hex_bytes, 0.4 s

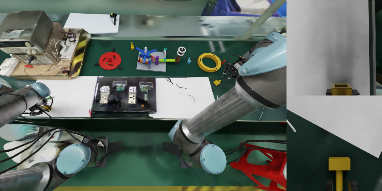R 603 684 427, -14 99 -9, -50 0 86, 24. L -655 715 195, 1 100 -1, -3 -1 -100, 26. Camera 753, 0 93 38, 100 0 0

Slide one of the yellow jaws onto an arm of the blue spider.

800800800800800800B93806806803800800800FEB
